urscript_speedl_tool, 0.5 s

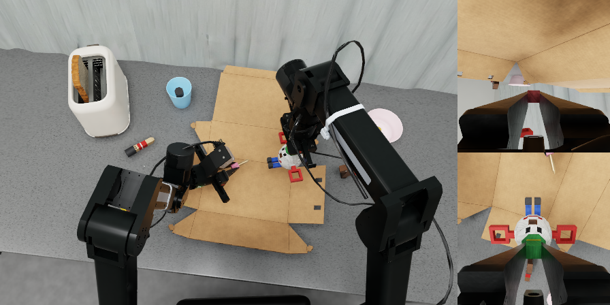R 153 731 332, -1 100 -4, -16 4 99, 18. L 21 862 331, 78 49 40, -47 3 88, 13. Camera 956, 1 92 40, 100 -1 0

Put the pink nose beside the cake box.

speedl(in_tool([-0.001, 0.000, 0.001, -0.02, 0.00, 0.35]), a=5) # right
rq_move(255) # right
speedl(in_tool([0.092, -0.029, 0.019, -0.03, 0.03, 0.00]), a=5) # left
rq_move(255) # left
